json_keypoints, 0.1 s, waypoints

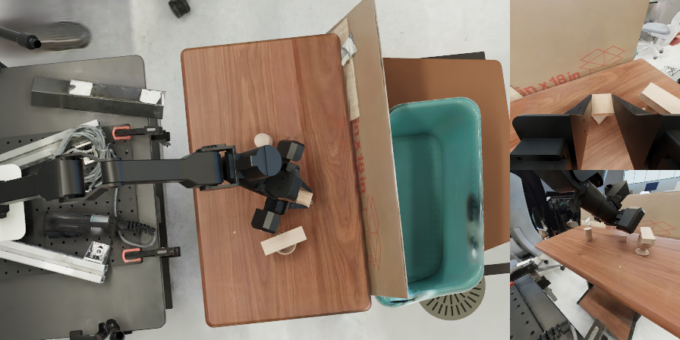R 654 -31 67, 76 -32 -56, -38 -92 0, 25. Camera 558 -137 1533, 0 11 -99, 100 -6 -1
{"arm": {"points": [562.5, 6.9, 134.7, 662.6, -10.3, 66.9, 645.1, -52.3, 67.0]}}

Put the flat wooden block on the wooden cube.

{"arm": {"points": [562.3, 6.5, 119.2, 661.1, -13.9, 51.5, 646.2, -49.5, 51.5]}}
